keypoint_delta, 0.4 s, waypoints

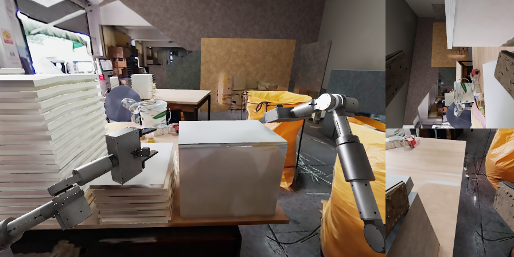R 360 240 820, -17 46 87, 98 0 19, 78. L -143 253 602, 50 0 87, 0 100 -1, 78. Base. Camera 565, 0 32 95, 100 0 0

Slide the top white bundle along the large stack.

R467500531477499481471500504 L500500500 B500500500
